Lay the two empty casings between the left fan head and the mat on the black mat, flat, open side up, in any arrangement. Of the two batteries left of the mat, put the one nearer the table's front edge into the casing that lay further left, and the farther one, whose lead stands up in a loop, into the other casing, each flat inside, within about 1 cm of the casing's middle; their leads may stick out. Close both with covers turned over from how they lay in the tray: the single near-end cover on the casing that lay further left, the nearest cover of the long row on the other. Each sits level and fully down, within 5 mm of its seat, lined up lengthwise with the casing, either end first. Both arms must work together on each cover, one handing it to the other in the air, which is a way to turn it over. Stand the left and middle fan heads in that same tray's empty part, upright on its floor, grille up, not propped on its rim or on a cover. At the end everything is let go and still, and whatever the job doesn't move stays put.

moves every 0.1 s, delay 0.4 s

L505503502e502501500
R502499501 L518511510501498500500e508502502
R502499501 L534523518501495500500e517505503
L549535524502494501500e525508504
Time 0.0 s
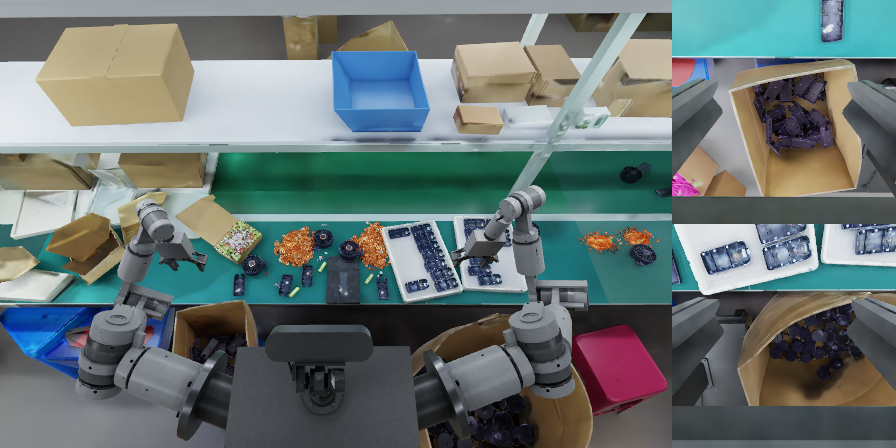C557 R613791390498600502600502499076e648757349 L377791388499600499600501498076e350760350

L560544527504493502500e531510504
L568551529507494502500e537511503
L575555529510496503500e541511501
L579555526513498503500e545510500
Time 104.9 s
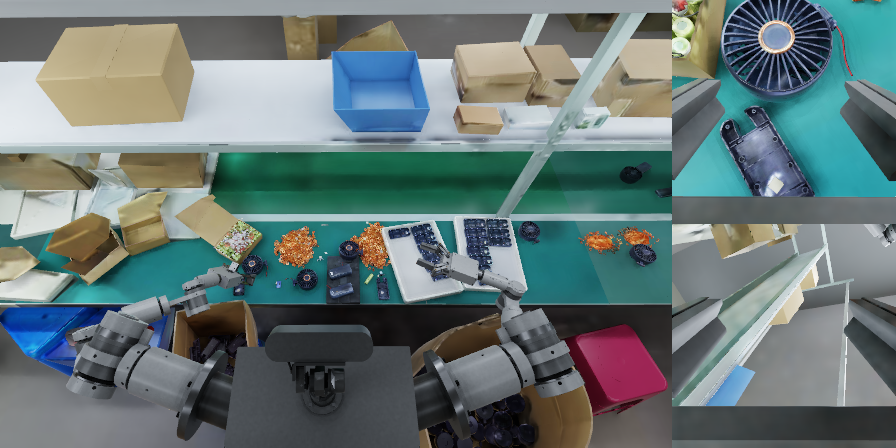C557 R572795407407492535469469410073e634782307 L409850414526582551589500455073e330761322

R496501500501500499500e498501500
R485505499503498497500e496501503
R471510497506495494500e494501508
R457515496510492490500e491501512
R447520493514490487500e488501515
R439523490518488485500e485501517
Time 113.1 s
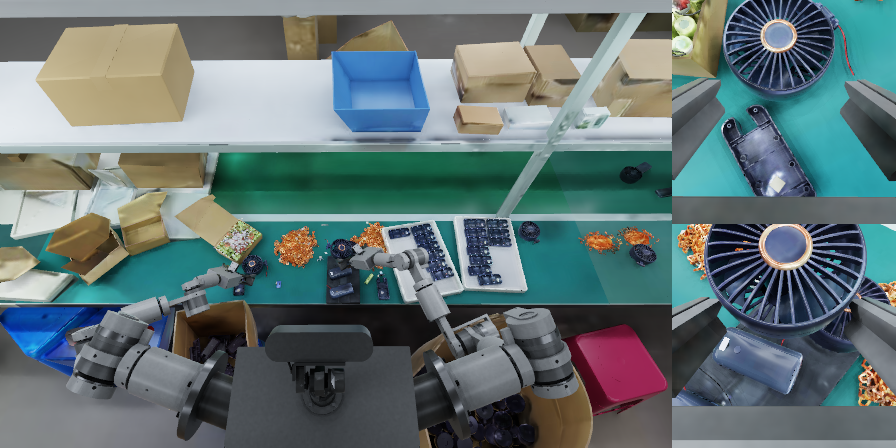C557 R514837427452574547578510562073e593784321 L409850414525582551589500455073e330761322

R576513493497513494500e506502485
R557510492497510496500e504501489
R532506494498506498500e502501494
R511502498e501500497
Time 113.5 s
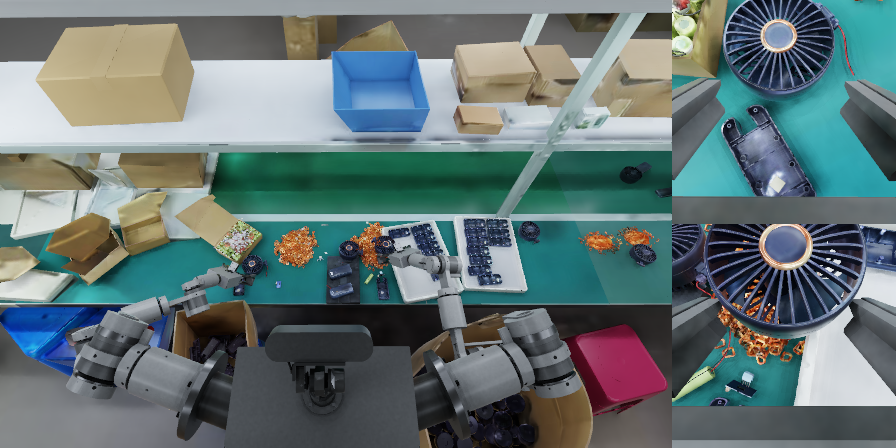C557 R558843432474579555593504537073e597786311 L409850414525582551589500455073e330761322

hold
hold
hold
hold
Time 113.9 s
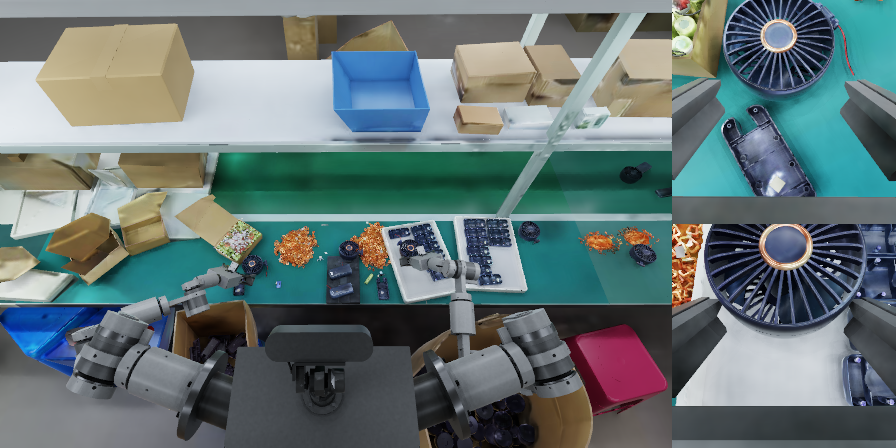C557 R579847429486582555597500525073e598787307 L409850414525582551589500455073e330761322

R499506499
R499511499500499500500
R498510499
R499508499
R500508499
R500506500
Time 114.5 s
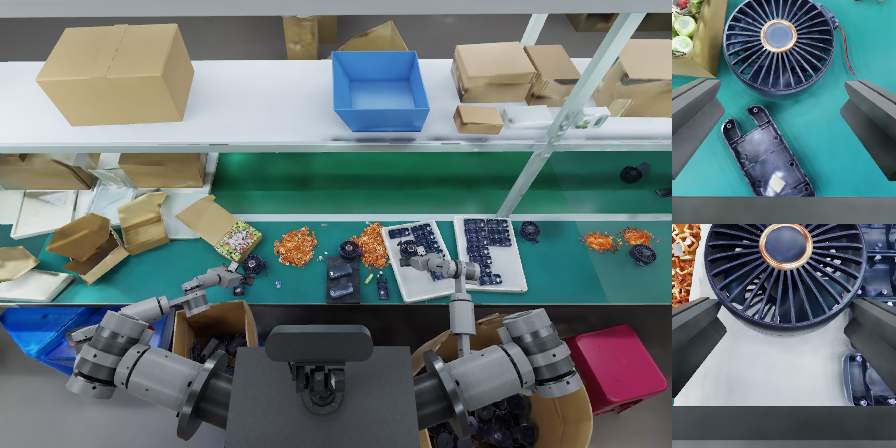C557 R578848429486582555597500525073e598787306 L409850414525582551589500455073e330761322

R500505500
R500504500
R500503500e506501499
R499501500500499500514e506501499
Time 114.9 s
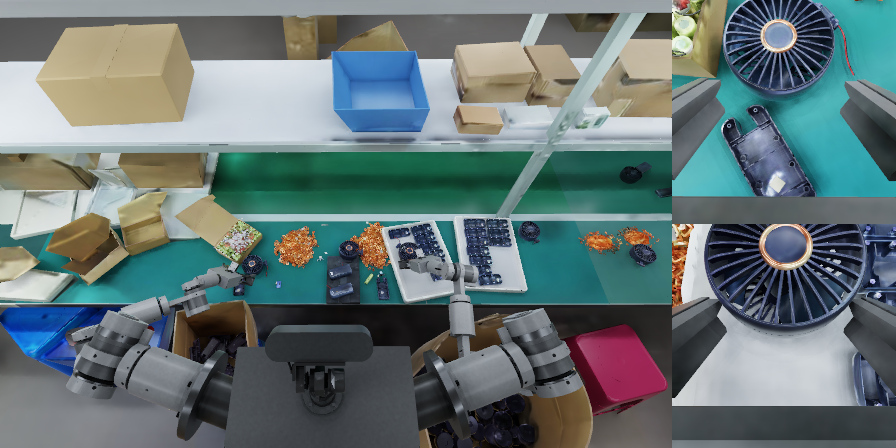C557 R578852429485582555597501525073e599787306 L409850414525582551589500455073e330761322

hold
hold
hold
hold
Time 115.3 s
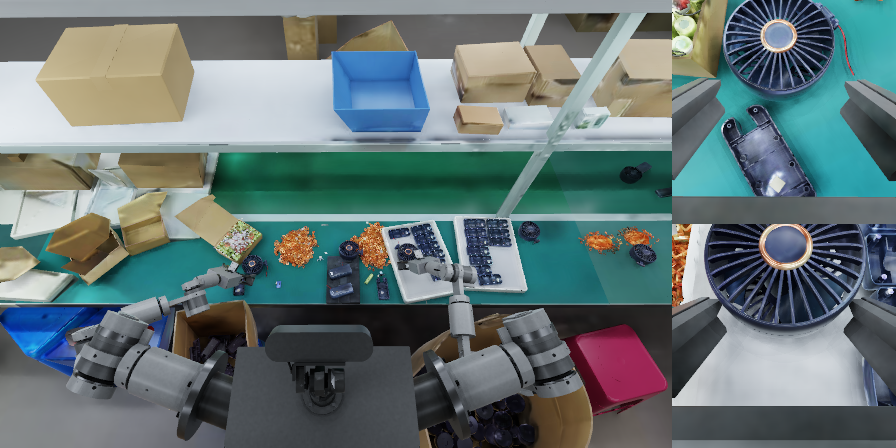C557 R577853429484582555597501526073e599787306 L409850414525582551589500455073e330761322

R501503498
R501505496
R501503497
R501501497
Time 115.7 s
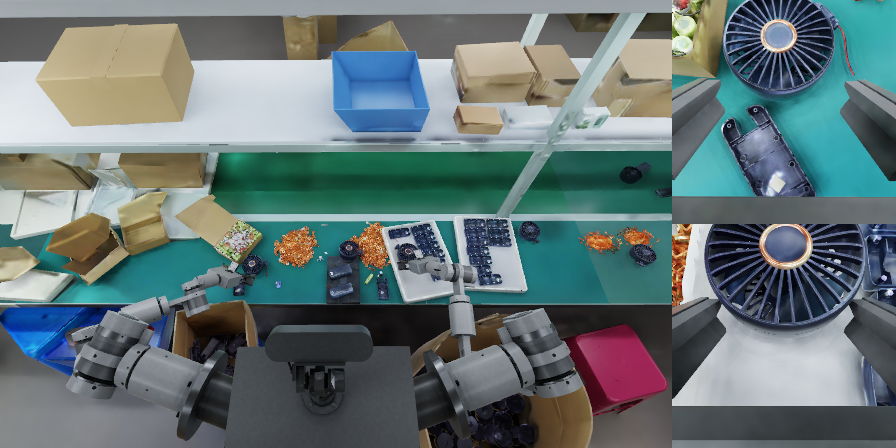C557 R577853429484582555596501526074e600787306 L409850414525582551590500455073e330761322

R501501495
R501501495
R501501496
R502493494
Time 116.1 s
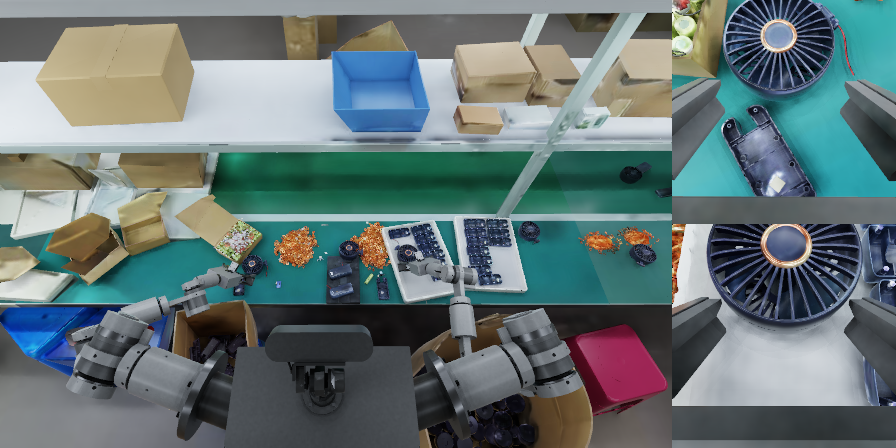C557 R578854428484582555597501526074e600787304 L409850414525582551590500455073e330761322

R502485491
R501490495
hold
hold
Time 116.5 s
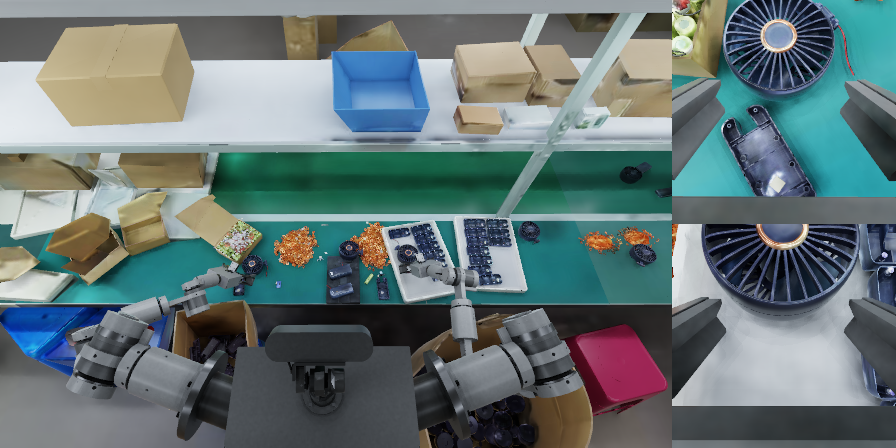C557 R579854426485582555597501526074e601787303 L409850414525582551590500455073e330761322

hold
L500506502
L501512504
L502513505
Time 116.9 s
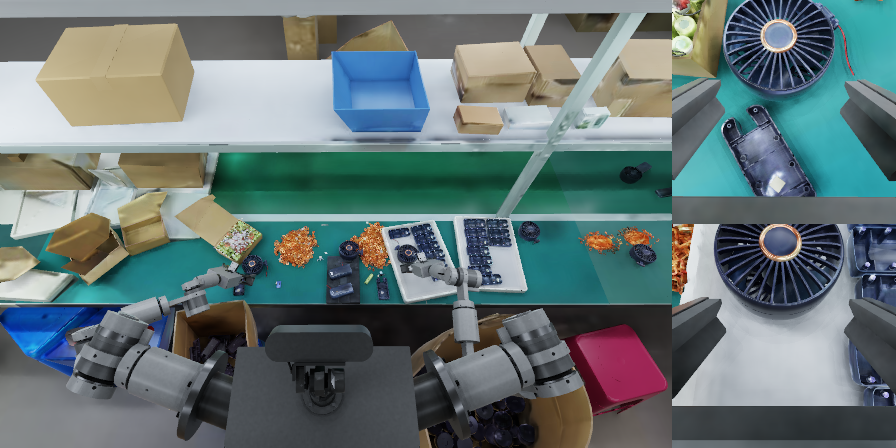C557 R579850425485582555596500526074e601788301 L409850414525582551590500455073e330762322

L501511505
L502508505
L504507506
L504507507
L504507507
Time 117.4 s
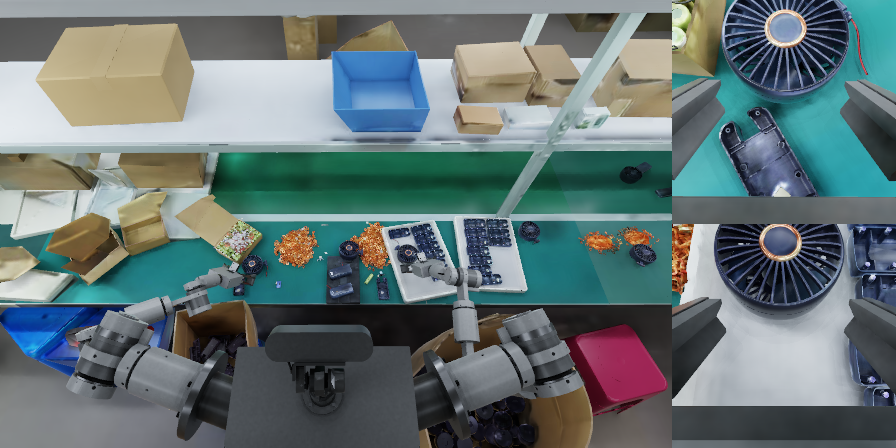C557 R579850425485582555596500526074e601788301 L408855416525582551590500456073e332763322

L504505506
L504502506
L502500504
hold
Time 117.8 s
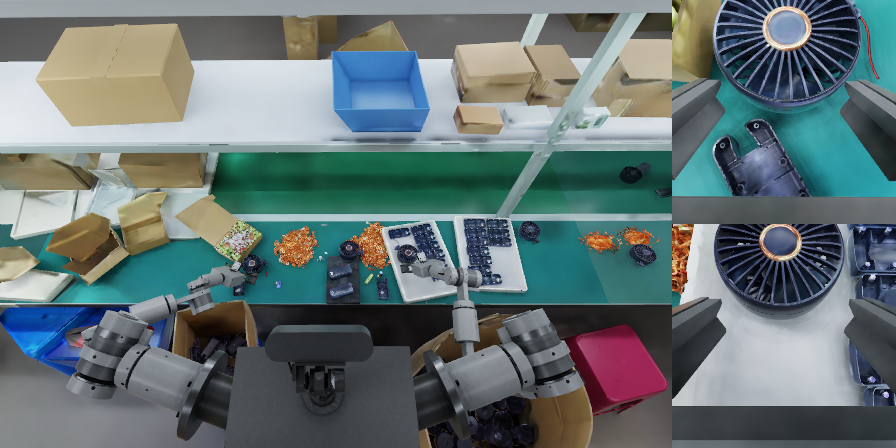C557 R579850425485582555596500526074e601788301 L410858419525582551590500456073e334764324

L500500500500500500495
L500500500500500500495
L500500500500500500495
L501500500500500500505
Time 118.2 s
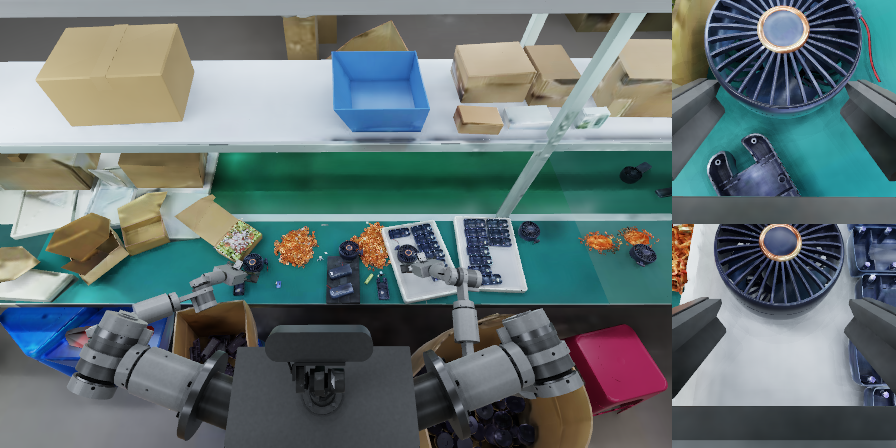C557 R579850425485582555596500526074e601788301 L411859421525582551590500456074e336765326

hold
L500490500
L500480500
L516470495500508500500
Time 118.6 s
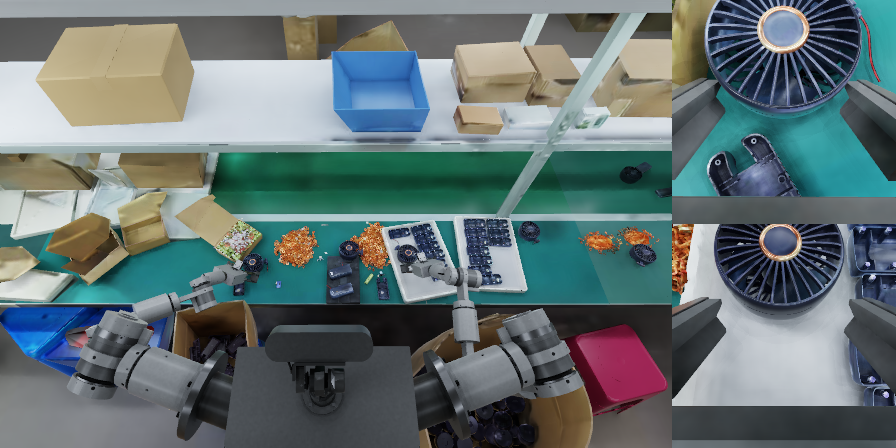C557 R579850425485582555596500526074e601788301 L411859421525582551590500456073e335764326

L532463490500516500500
L521478495500510500500
L504495500
hold
hold
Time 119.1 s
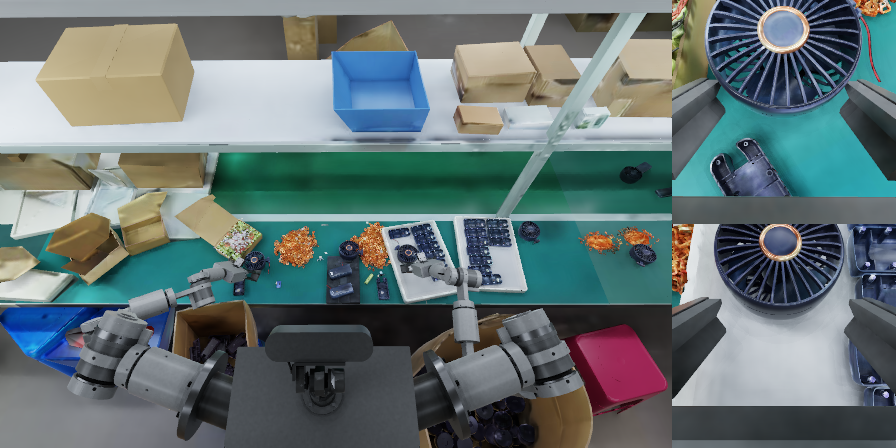C557 R579850425485582555596500526074e601788301 L416849419530582549585500448073e333761329

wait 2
L514504496499501500500e508505503
L548512487499505499500e528517510
L584517476499510499500e550526515
L603514469500513500500e563528517
L597506470501513500500e561522514
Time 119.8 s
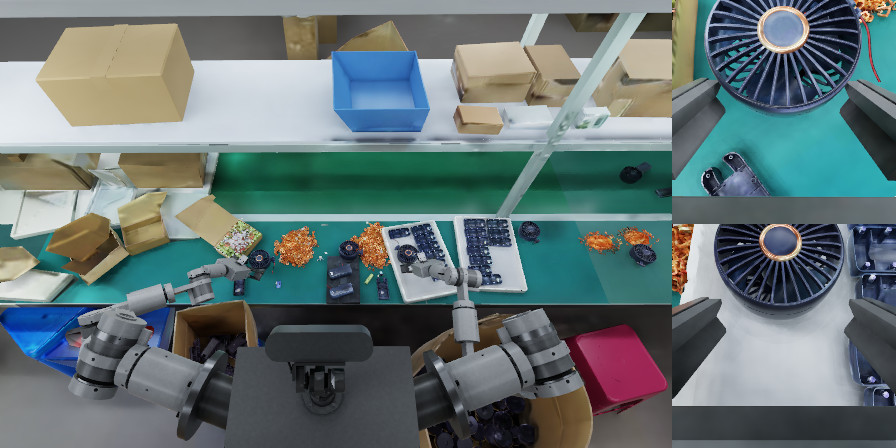C557 R579850425485582555596500526074e601788301 L420846418532582547582500443073e334759333

L566500479501509500500e542513509
L526499492e517504504
L505499499
hold
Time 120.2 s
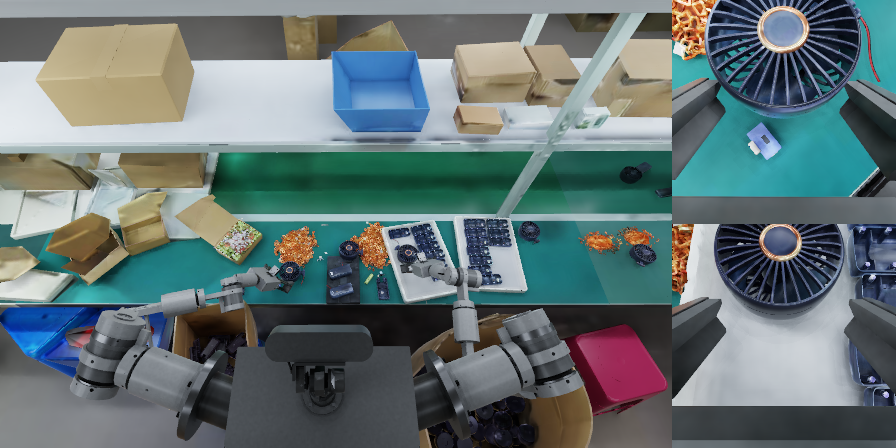C557 R579850425485582555596500526074e601788301 L455852407539583540573499431073e352768338

hold
hold
L500506500
L500511500
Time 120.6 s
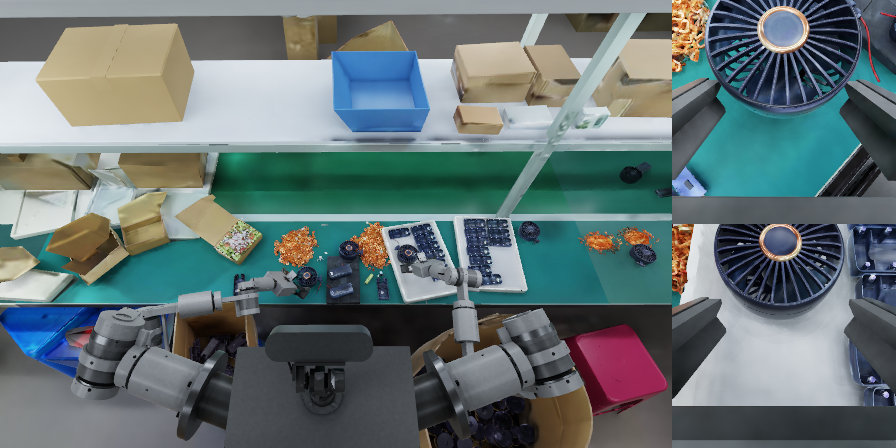C557 R579850425485582555596500526074e601788301 L467852403541582539569500427073e361771340

L500509500500501500500
L500507500
L500507500
L500506499
L500504499
L500503500
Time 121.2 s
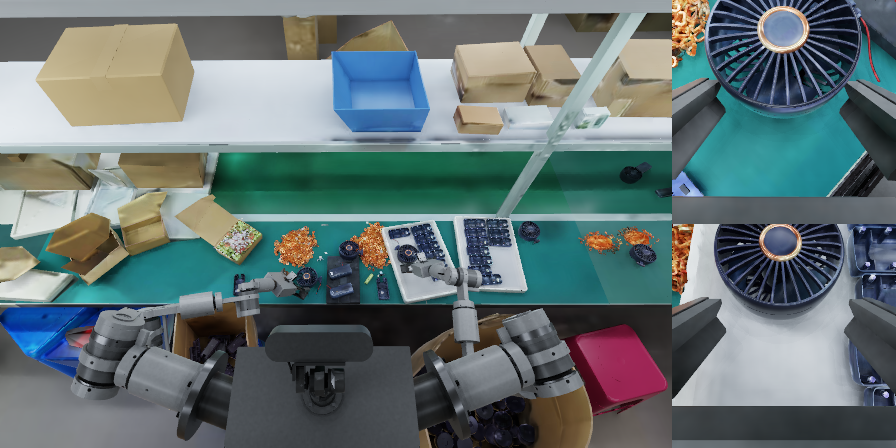C557 R579850425485582555596500526074e601788301 L467855404541582539569500427073e362771339

L500503500
L500502500500500499514
hold
hold
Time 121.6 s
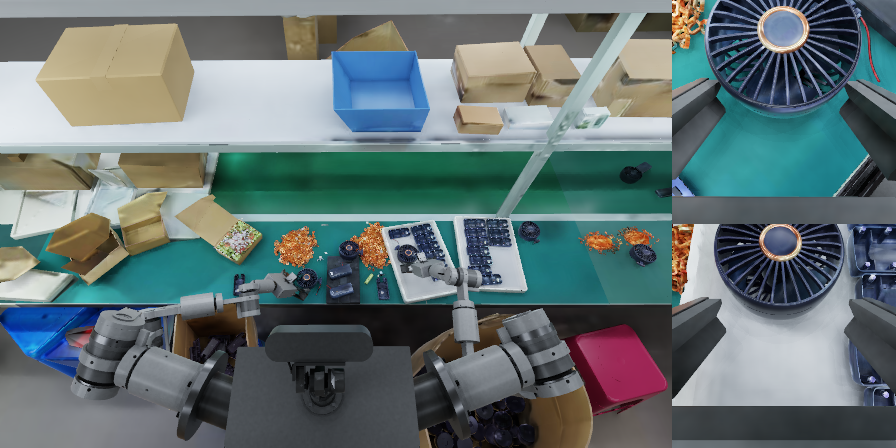C557 R579850425485582555596500526074e601788301 L466858404541582539568500427073e362772339

hold
hold
L498502499
L497505498
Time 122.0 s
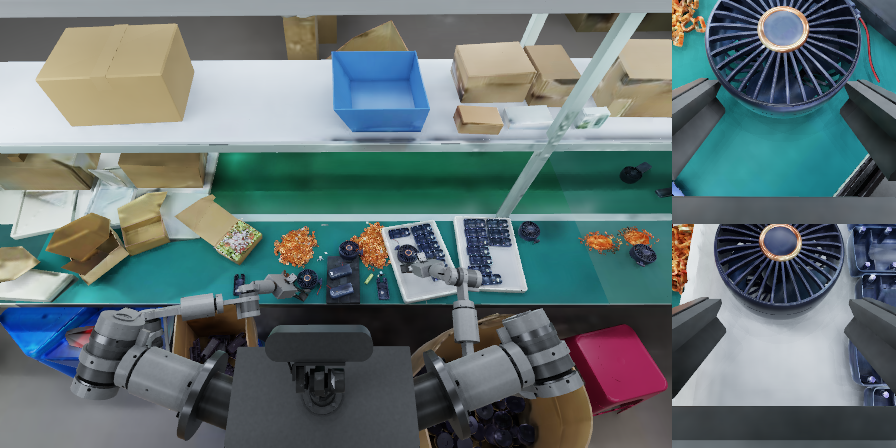C557 R579850425485582555596500526074e601788301 L467858403542582539568499427073e362772338

L498503498
L498501497
L497501497
L496501497
L496501497
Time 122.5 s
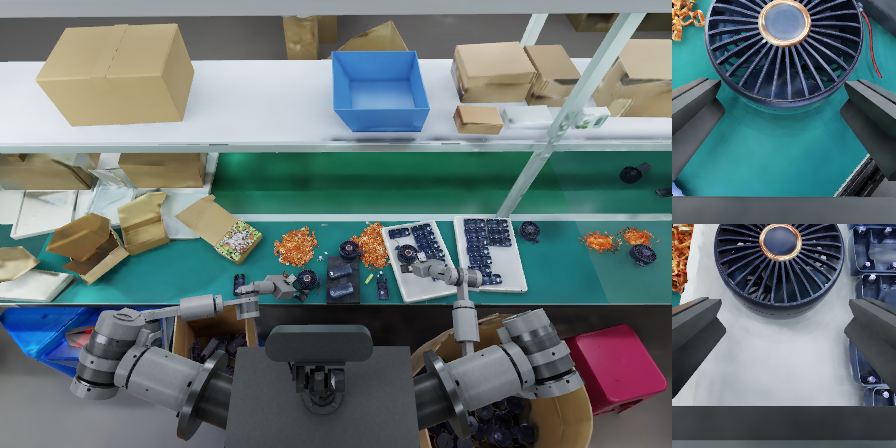C557 R579850425485582555596500526074e601788301 L466859403542582539568499427073e362772337

L495493495
L494485494
L497490497
L499498500
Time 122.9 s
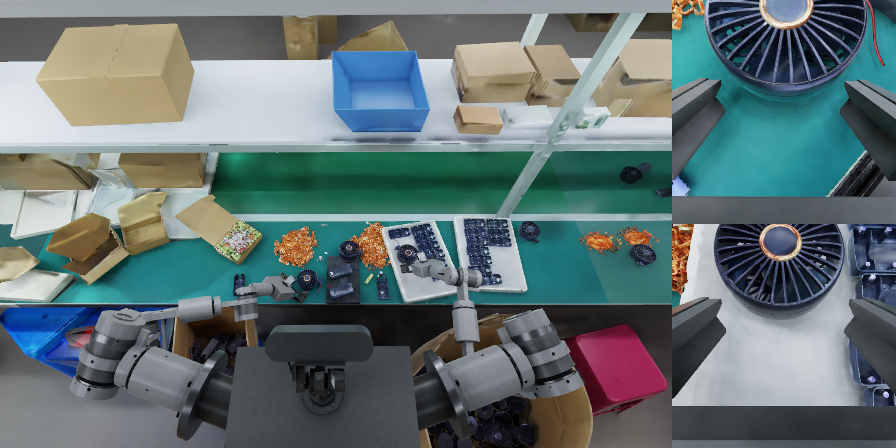C557 R579850425485582555596500526074e601788301 L465860402542582539568500427073e360772336

hold
hold
L497483499
L494465498
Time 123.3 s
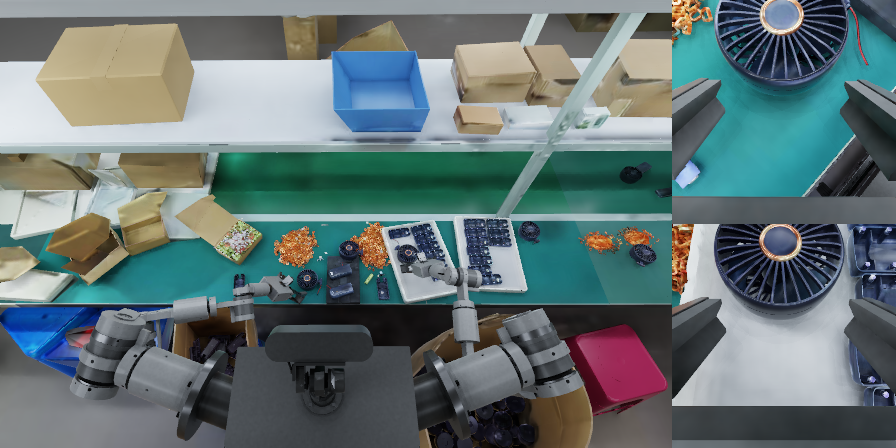C557 R579850425485582555596500526074e601788301 L464856400543582539568500426073e357771336

L483463498
L474467498
L471468498
L470467498
L470468497
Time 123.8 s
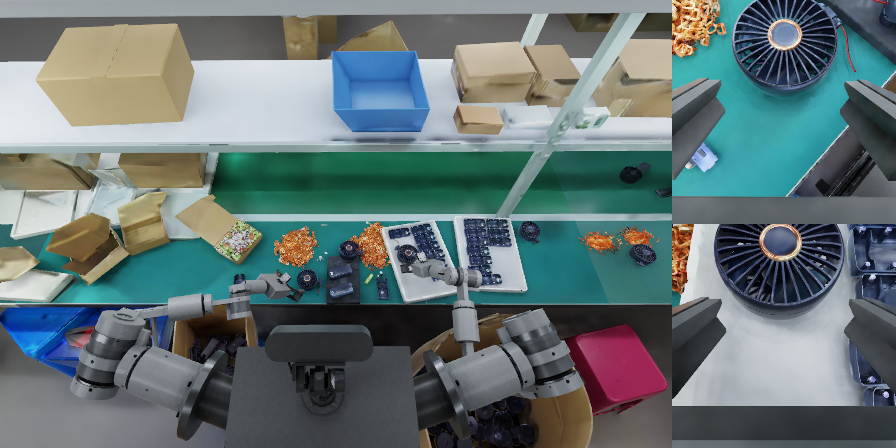C557 R579850425485582555596500526074e601788301 L461847399543582539568499427073e353769337

L471468497
L471468497
L471467498
L483482499
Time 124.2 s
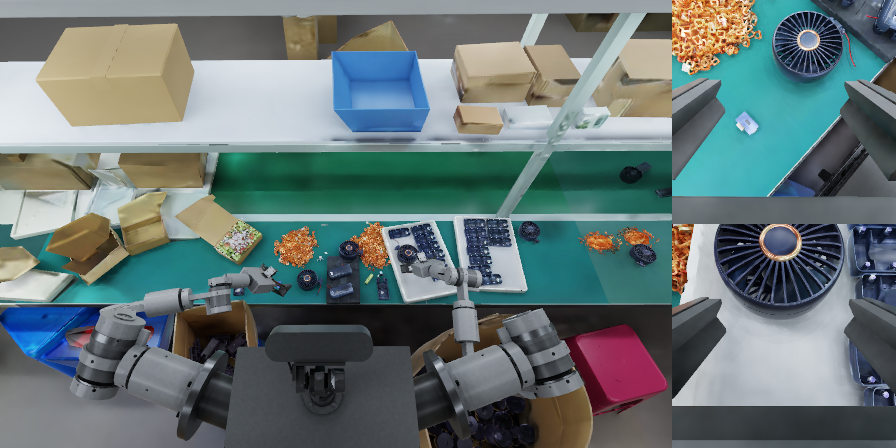C557 R579850425485582555596500526074e601788301 L449832398543582539568499427073e341761338

L495496501e499501497
Le503505498
hold
hold
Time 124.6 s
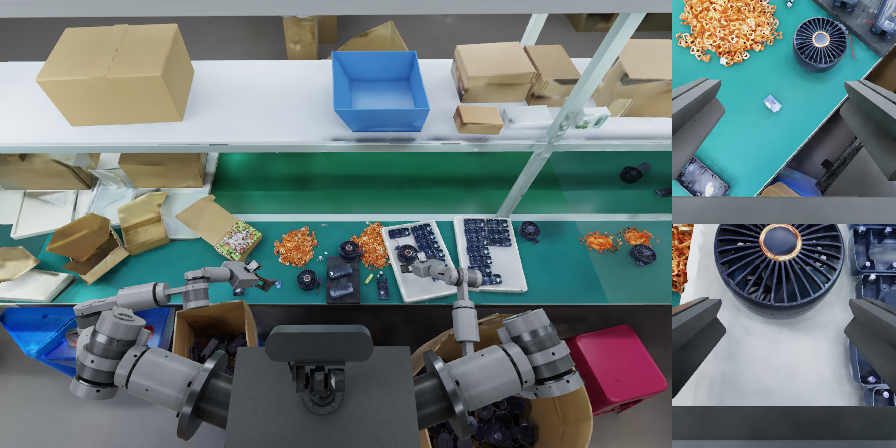C557 R579850425485582555596500526074e601788301 L438819397542582539568499427073e330753337

hold
R483483497500492500500
R466466494500483500500
R478478497501489500500
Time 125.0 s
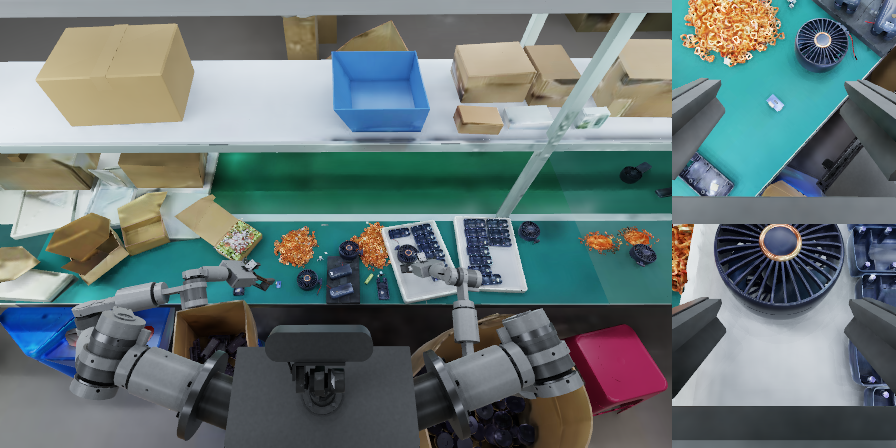C557 R579850425485582555596500526074e602788302 L437818397542582539568499427073e329753337

R496495500
hold
hold
hold
R488500500500498501500e497500503
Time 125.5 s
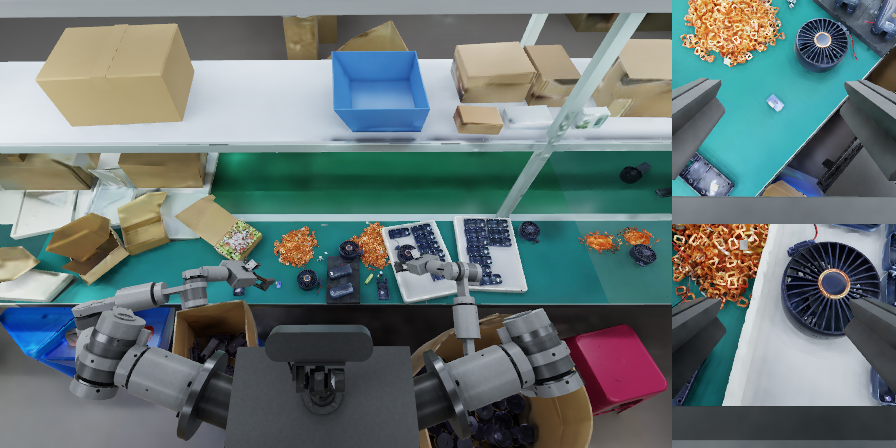C557 R570842423476581553592501540074e603787304 L437818397542582539568499427073e329753337

R455501501500491503500e493499512
R416501501500482504500e488497523
R387500495500475505500e484495532
R377500486501471506500e481492537
R380501478501470504500e480489540
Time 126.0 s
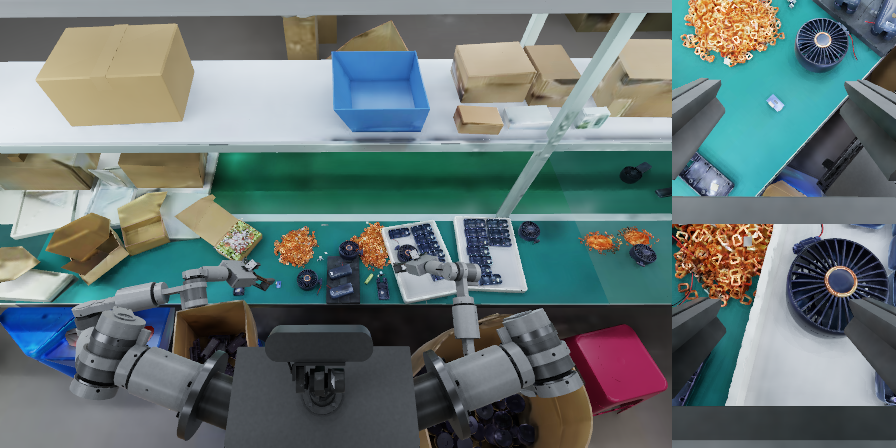C557 R566843422474582552590501543074e602787305 L437818397542582539568499427073e329753337

R394505471501472501500e479486542
R416509472502474498500e481484540
R440513479502478496500e482482538
R461514487502484496500e485483532
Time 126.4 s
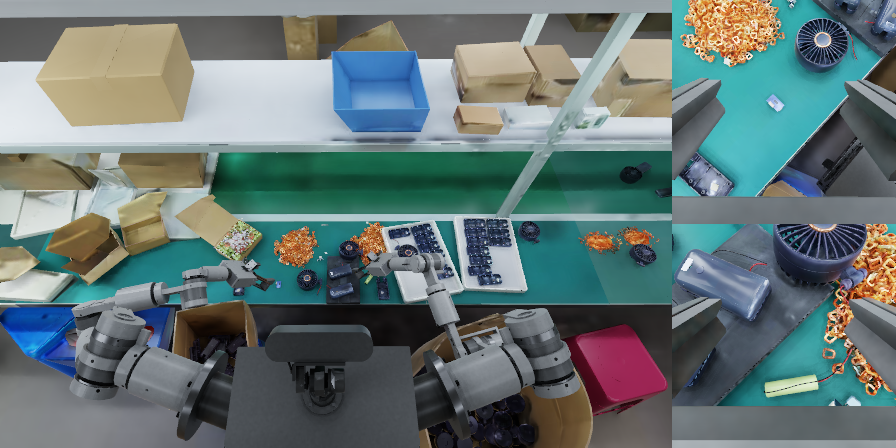C557 R518844418451579537566507574074e595784319 L437818397542582539568499427073e329753337

R478511495503489496500e490487523
R490507499502494497500e494491514
R497501501e497496506
hold
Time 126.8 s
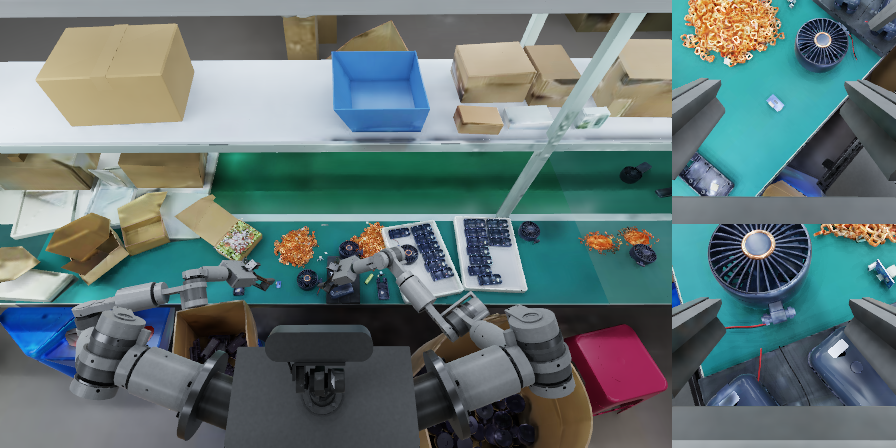C557 R485849406443580518535504594074e588778335 L437818397542582539568499427073e329753337

hold
hold
hold
R497506500
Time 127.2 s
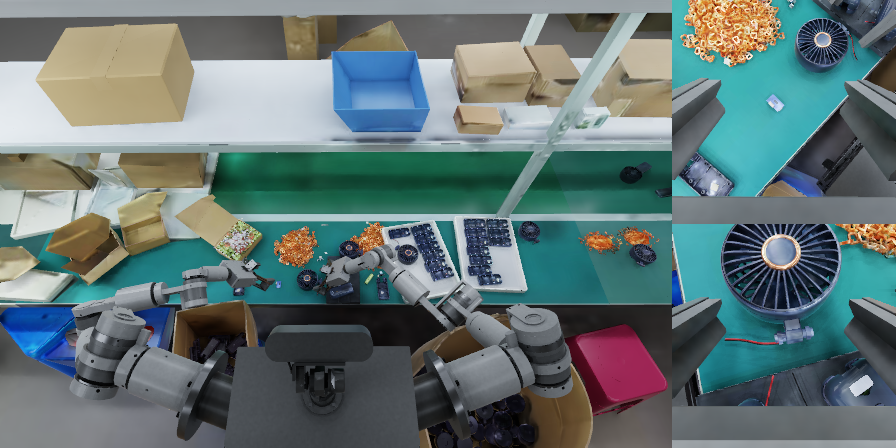C557 R481852405445582516528500596074e585775340 L437818397542582539568499427073e329753337

R495511500
R497507499
R495505500
R493507502
R493507502
R493506502
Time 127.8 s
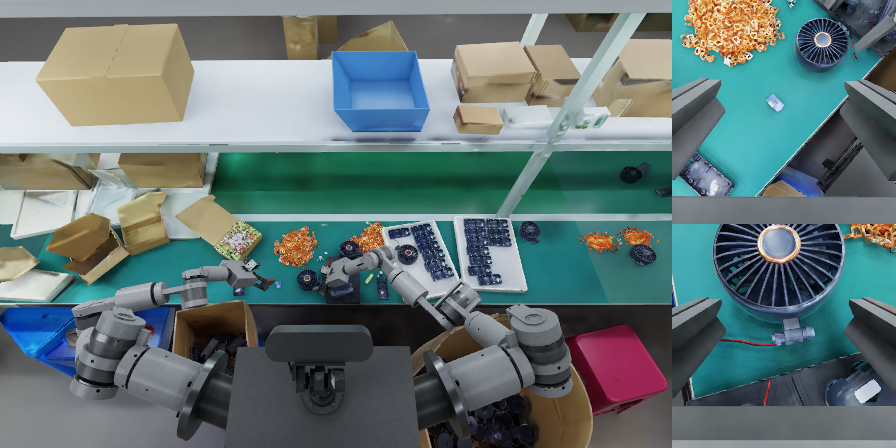C557 R481855406445582516528500596074e584775340 L437818397542582539568499427073e329753337

R493504501
R492502502
R495500501
hold
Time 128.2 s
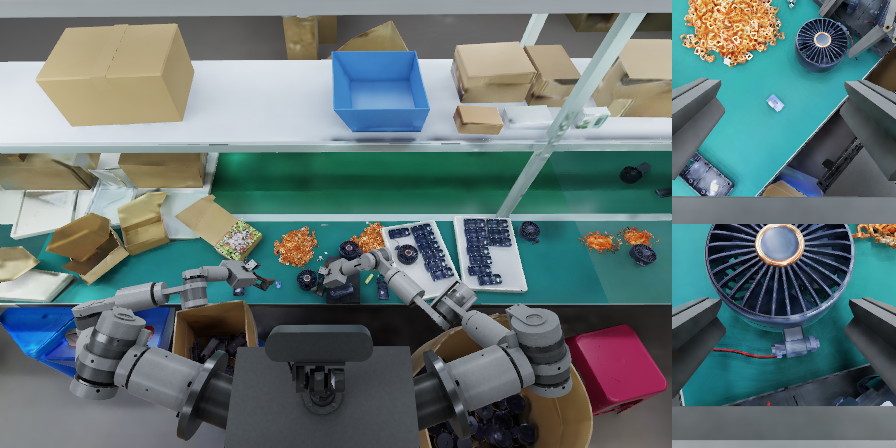C557 R478858406445582516528500596074e581773341 L437818397542582539568499427073e329753337

R500500500500499500495
R500500500500499500495
R500500500500500500495
R500500500500500500505
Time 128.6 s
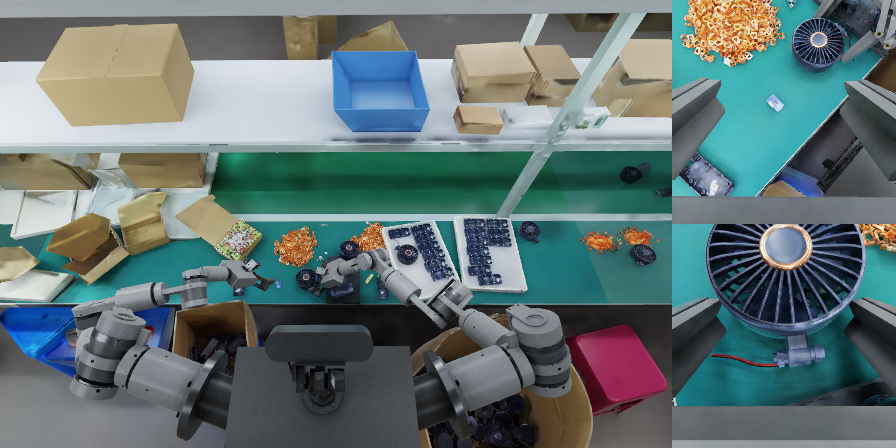C557 R476859407445582516528500596074e578772342 L437818397542582539568499427073e329753337

hold
R500490500
R500480500
R518470501500508500500
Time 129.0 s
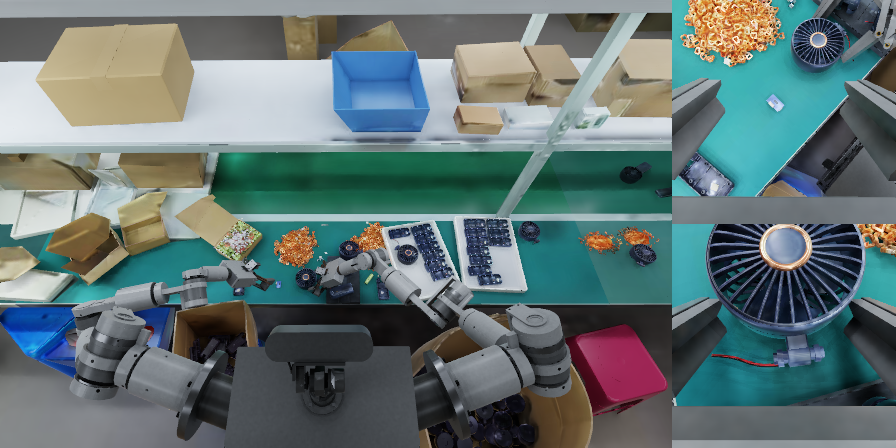C557 R475858407445582516527500596073e578772342 L437818397542582539568499427073e329753337

R535464500500517500500
R525482499501509499500e525510493
R508498500e510501502
hold
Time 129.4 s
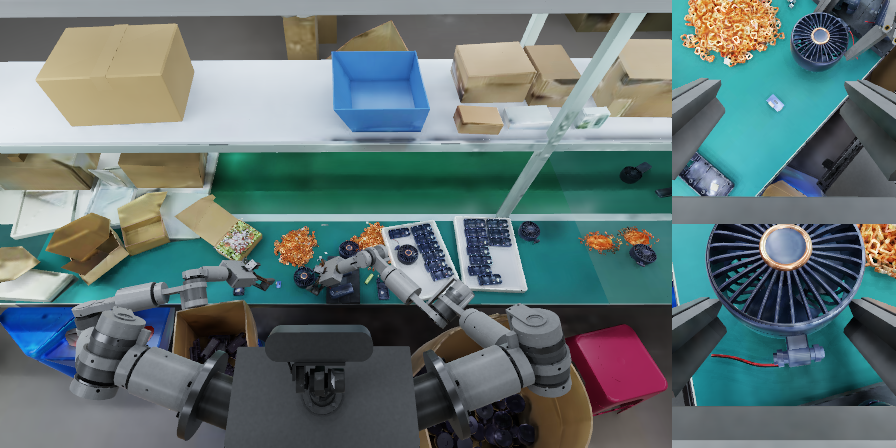C557 R475851406444581517530501595073e580773341 L437818397542582539568499427073e329753337

hold
hold
hold
R502499499500502501500e501503496
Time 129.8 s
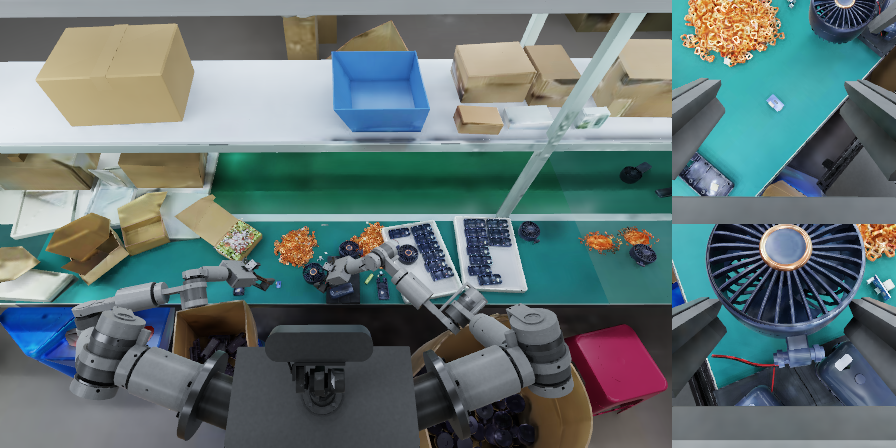C557 R484845406448582523540500591073e589777338 L437818397542582539568499427073e329753337

R511498497498506503500e507509485
R525497496497511505500e513515471
R544497499496517505500e520519459
R568500503496522505500e525520449
R592502507497526503500e529518441
R614504506498529499500e529513438
